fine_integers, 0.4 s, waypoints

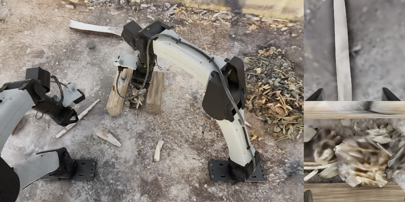R 325 47 120, 5 22 -97, 99 -15 2, 79. L 189 314 66, 13 -17 -98, -64 -76 5, 47. Camera -80 -6 711, 46 1 -89, 1 -100 -1
32524,4712,11988,-22738,-19519,-2760,7949,18932,31351,6553,28342,-10245,2743,4678

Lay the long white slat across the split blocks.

28570,-9392,14017,-24668,-16909,-3605,6322,19981,31505,1597,28640,-10254,3439,4611
